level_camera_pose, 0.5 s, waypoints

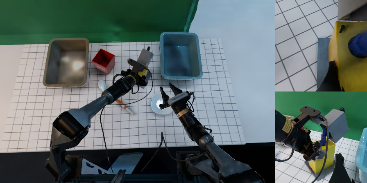R 138 689 259, -44 14 89, 90 0 45, 39. L 14 791 370, 31 75 59, 88 0 -47, 52. Camera 878, 1 94 33, 100 -1 0
R535672315456514589590500545039 L503698342531575559588500453052

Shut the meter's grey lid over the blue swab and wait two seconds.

R534672315456514589590500545041 L503697343531575559588500453070
